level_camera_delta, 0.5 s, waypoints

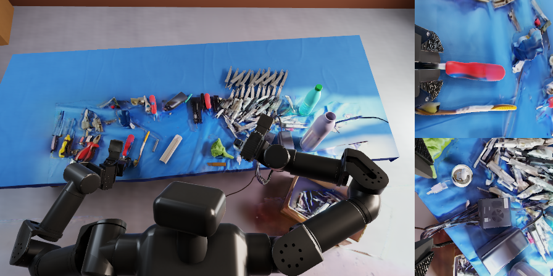R 195 1042 449, 19 93 32, 87 0 -50, 82. L -383 1159 462, -6 80 59, 97 18 -14, 9. Camera 1178, 0 90 44, 100 0 0

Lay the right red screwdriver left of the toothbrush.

R500500500500500500499 L501499500500500500513
